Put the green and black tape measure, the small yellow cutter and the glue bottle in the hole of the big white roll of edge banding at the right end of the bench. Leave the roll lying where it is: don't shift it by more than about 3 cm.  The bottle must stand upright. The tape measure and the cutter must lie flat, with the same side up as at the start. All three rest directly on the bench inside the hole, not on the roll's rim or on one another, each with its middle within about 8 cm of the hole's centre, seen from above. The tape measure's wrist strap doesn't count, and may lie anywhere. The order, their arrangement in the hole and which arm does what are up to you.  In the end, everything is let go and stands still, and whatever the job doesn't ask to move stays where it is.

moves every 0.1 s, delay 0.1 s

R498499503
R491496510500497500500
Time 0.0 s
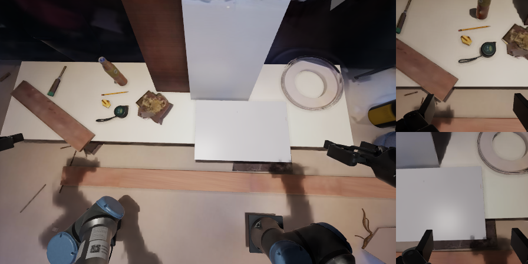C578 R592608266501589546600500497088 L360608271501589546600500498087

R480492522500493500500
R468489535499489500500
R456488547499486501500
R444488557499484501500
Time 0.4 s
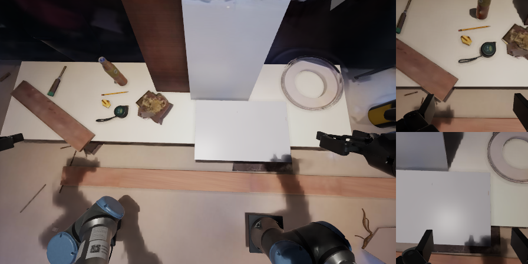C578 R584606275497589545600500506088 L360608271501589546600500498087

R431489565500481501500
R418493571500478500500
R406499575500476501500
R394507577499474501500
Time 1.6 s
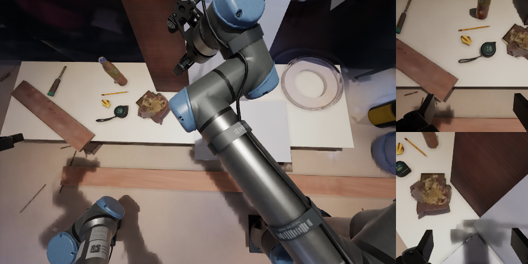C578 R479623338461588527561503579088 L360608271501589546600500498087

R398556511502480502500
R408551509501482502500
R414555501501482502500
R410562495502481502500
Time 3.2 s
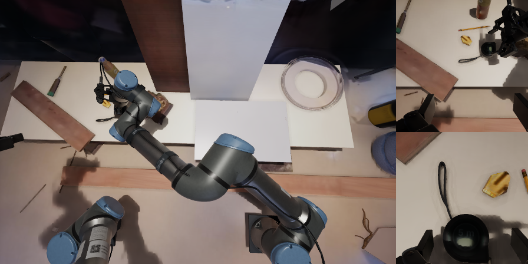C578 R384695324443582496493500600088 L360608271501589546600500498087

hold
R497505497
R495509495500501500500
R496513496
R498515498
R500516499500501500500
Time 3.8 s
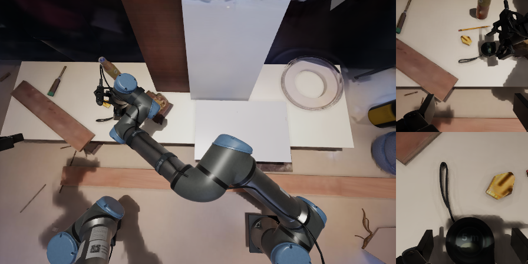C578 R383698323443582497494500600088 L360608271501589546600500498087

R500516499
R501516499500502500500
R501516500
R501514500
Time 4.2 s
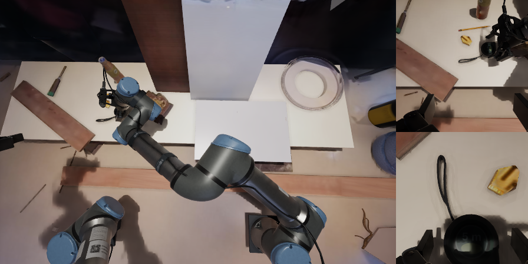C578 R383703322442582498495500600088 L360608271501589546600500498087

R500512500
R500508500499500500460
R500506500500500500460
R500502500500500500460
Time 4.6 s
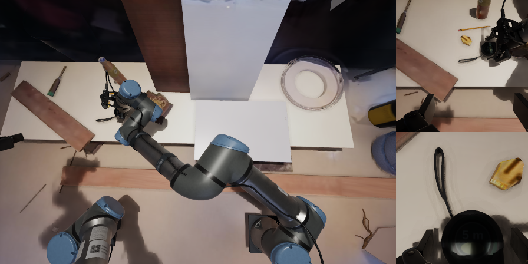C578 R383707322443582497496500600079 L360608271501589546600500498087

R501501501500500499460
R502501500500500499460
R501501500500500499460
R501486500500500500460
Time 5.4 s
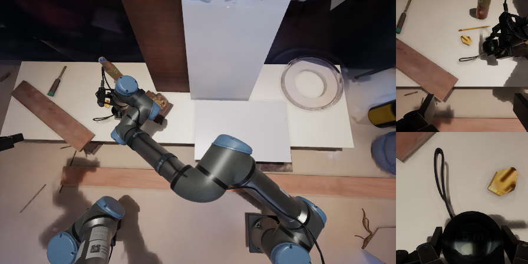C578 R384697322443582497495500600068 L360608271501589546600500498087

R507481500
R501498501
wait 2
R503496502
R512490507500502500490
R525479513500504500490
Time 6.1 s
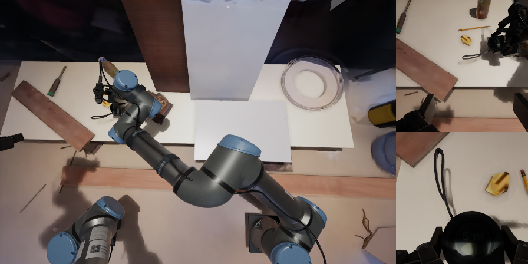C578 R387690322443582497496500600068 L360608271501589546600500498087

R541468519500506500490
R556459523500507500490
R571452525500509500490
R585446524501511501490
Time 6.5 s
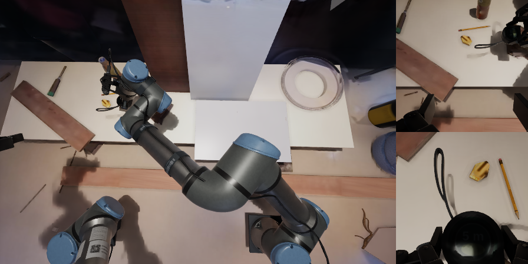C578 R403679328443582501503501600068 L360608271501589546600500498087

R598442520501512501490
R610442513501513500490
R619443505500514500490
R627447494500515500490
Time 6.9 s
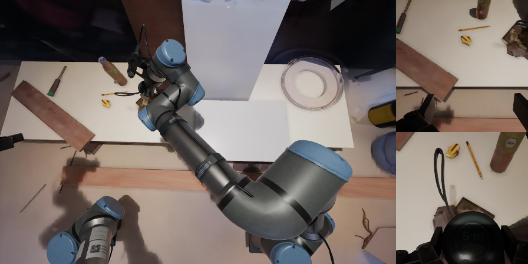C578 R438659335444582510518500598068 L360608271501589546600500498087

R633451483500516501490
R635458470500516500490
R635467458500516500490
R631477447500516500490
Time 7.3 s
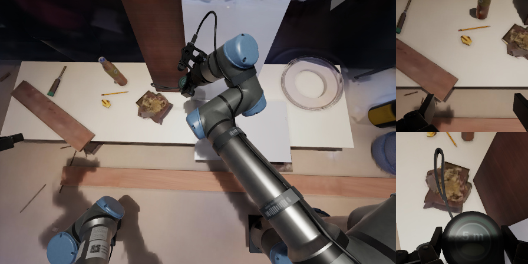C578 R486643328447582520536501593068 L360608271501589546600500498087

R626487437501516500490
R617497430501516500490
R608507424501516500490
R597516421500516500490
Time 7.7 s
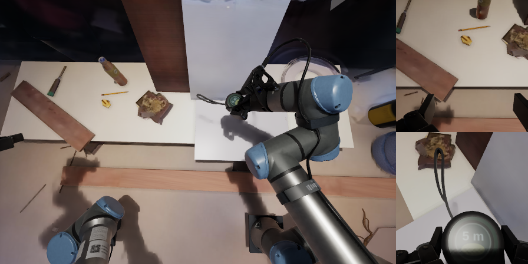C578 R531639306452582531554500584068 L360608271501589546600500498087

R585523421500515500490
R573529423500514500490
R562533428500513500490
R552535434500512500490
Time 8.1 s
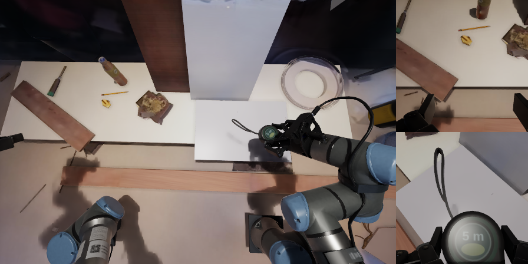C578 R561648278458582539569500573069 L360608271501589546600500498087

R542534443500510500490
R533532451501508500490
R524528461501507500490
R517522471500505500490
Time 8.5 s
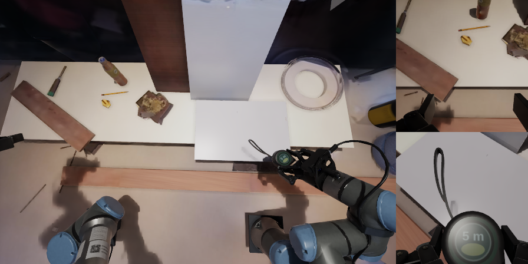C578 R576660258463582544577500564069 L360608271501589546600500498087

R510513483500504500490
R505506493
R501502498
hold
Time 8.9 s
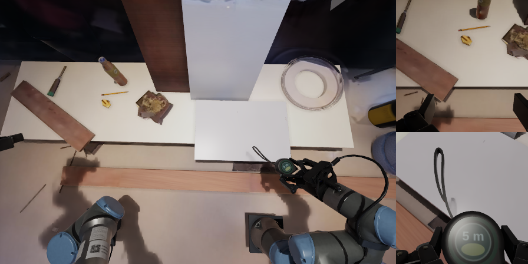C578 R580664252465582546580500560069 L360608271501589546600500498087

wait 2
R500499502
R501494509
R503486520500501500490
R506478533500502500490
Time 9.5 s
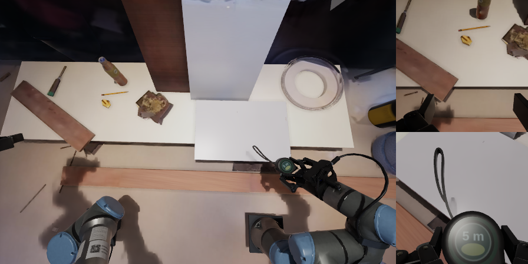C578 R580664254466582546580500560069 L360608271501589546600500498087

R509474545500503500490
R513472557500504500490
R517473567500505500490
R522475577500505500490
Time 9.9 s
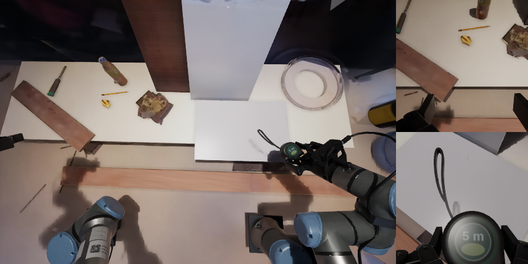C578 R583655270467582547582500557069 L360608271501589546600500498087

R527481585500505500490
R533488592500506500490
R538497596500506500490
R544507598500506500490
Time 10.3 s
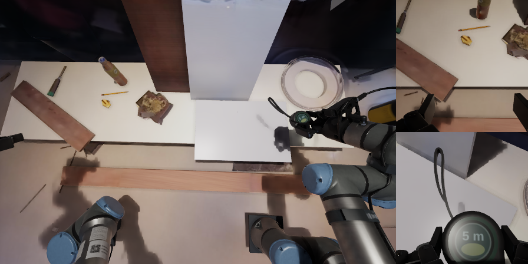C578 R593648301471582549586500551069 L360608271501589546600500498087

R550518598500506500490
R555528595500507500490
R559538590500506500490
R561546582500506500490
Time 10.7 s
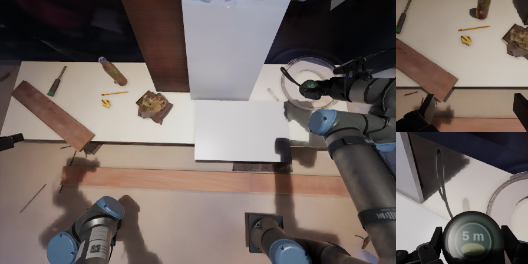C578 R611655336475582551590500544069 L360608271501589546600500498087

R562553573500505500490
R560556563501506500490
R557557553501505500490
R551556543500505500490
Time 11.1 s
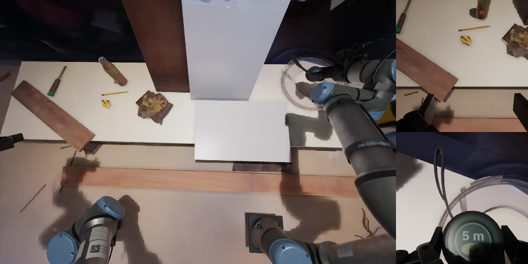C578 R632674362478582553593500538069 L360608271501589546600500498087

R545551534500503500490
R536544525500503500490
R527533517
R516520510
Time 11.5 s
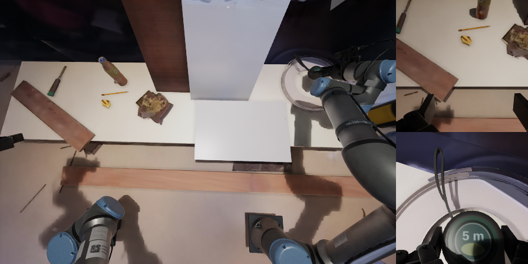C578 R647691373481582554594500534069 L360608271501589546600500498087

R508509505
R503502502
hold
hold
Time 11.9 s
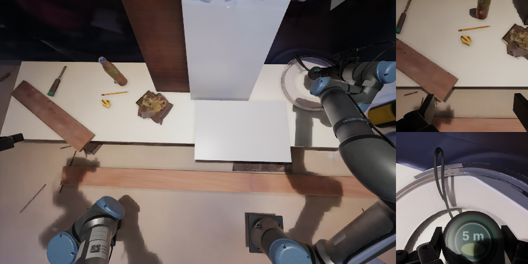C578 R650695375481582554594500533069 L360608271501589546600500498087

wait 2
R497504503
R494507505
R493511506
R495512504
R498514502
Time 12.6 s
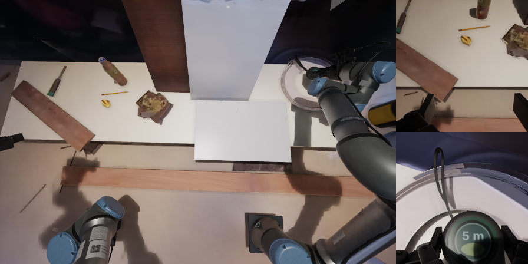C578 R649698377481582554594500533069 L360608271501589546600500498087

R499515501
R499516500
R499516500
R499514500
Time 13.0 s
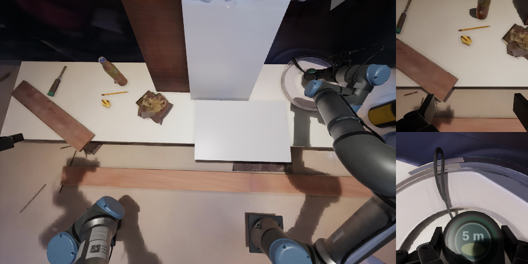C578 R649703377481582554594500533069 L360608271501589546600500498087

R499512500
R499507500
R499505500
R499503500500501500515
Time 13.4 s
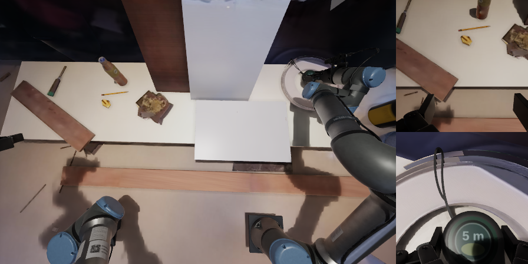C578 R649706377481582554594500533069 L360608271501589546600500498087

R499502500500501500515
R498501499500500500515
R498501499499500500511
R498486499
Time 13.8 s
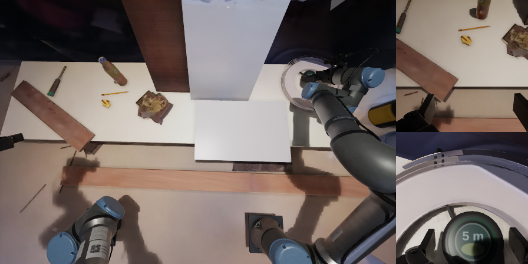C578 R649707377481582554594500533084 L360608271501589546600500498087

R499469500
R494450496501500500485
R488445492501500500485
R489463492501500500485
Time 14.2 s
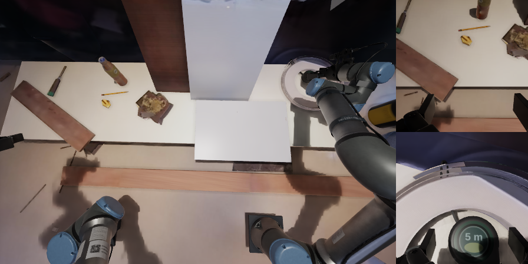C578 R648696376481582554595500533076 L360608271501589546600500498087

R495483496
hold
hold
hold
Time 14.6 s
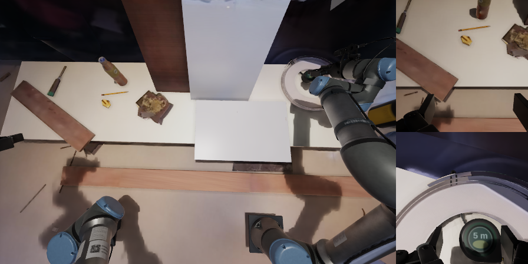C578 R646689374481582554595500533068 L360608271501589546600500498087

hold
L498502503
L492506511499498500500
L484514524498497499500
L478524538497495499500
L474534550497493499500
L474545560497491499500
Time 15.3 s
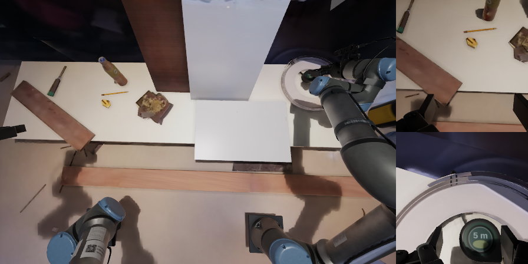C578 R646689374481582554595500533068 L354614281499590544600500503087

L477557566497490499500
L483568571497490499500
L492577572497489500500
L500585571498489500500
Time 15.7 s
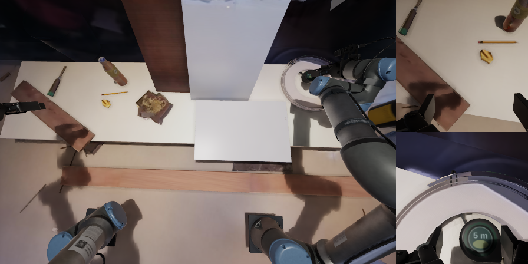C578 R646689374481582554595500533068 L346634305495591541599499515087

L510590565499489501500
L517593558500489500500
L524591548500489500500
L526586538501490500500
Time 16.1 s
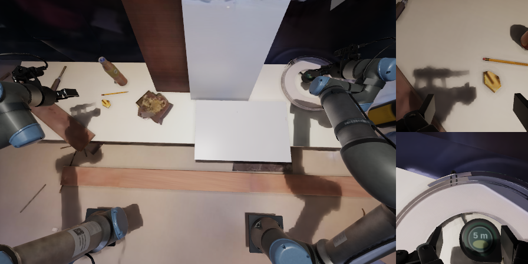C578 R646689374481582554595500533068 L349666328489591539596500529087

L527577528501491501500
L525565519501493501500
L520549512501495501500
L513530506500497500500
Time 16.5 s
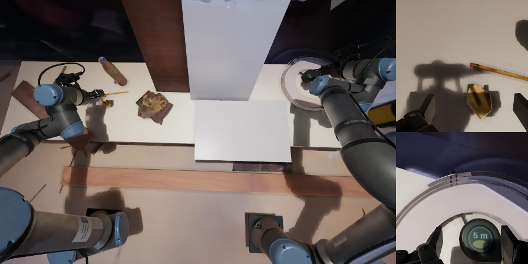C578 R646689374481582554595500533068 L358692338484591539592500539087

L506514502
L502504500
hold
hold
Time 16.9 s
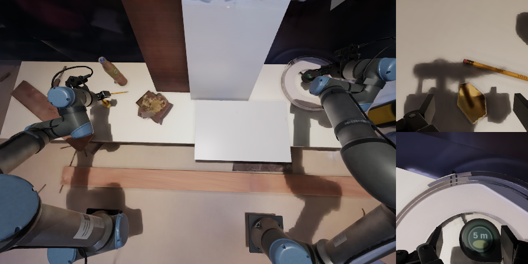C578 R646689374481582554595500533068 L361698339483591538591500541087

hold
L500506500500500500480
L501511499500501500480
L501516499500501500482
L501516499
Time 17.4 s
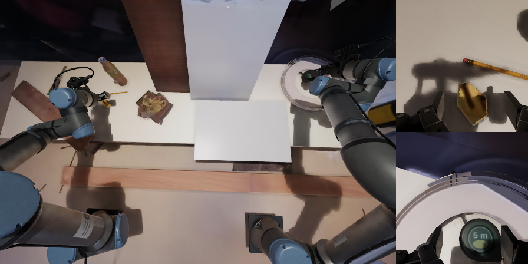C578 R646689374481582554595500533068 L361700339483591538592500540068

L500516500
L500515500
L500513500
L500511500
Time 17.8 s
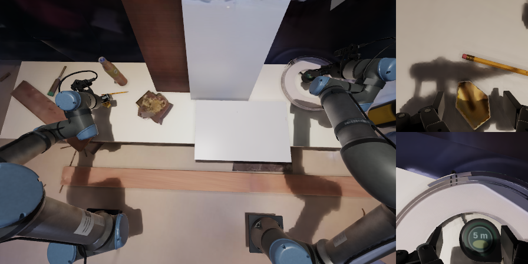C578 R646689374481582554595500533068 L361705339483591538592500540068

L500507499500501500460
L500505499500501500460
L500502499500501500460
L500501500500500500460
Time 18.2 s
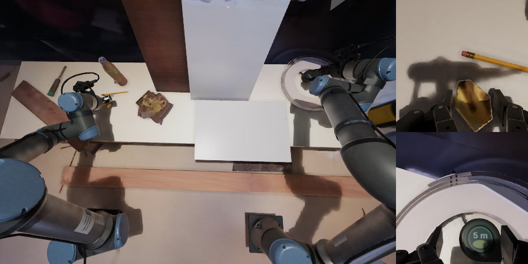C578 R646689374481582554595500533068 L361708339483591539592500539045

L500501500500500500460
L500501500500500500460
L500486499500500500460
L500471499
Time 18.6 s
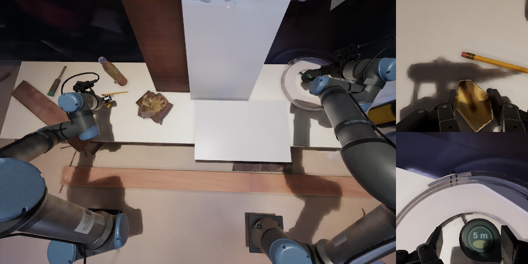C578 R646689374481582554595500533068 L361707339483591539592500539042

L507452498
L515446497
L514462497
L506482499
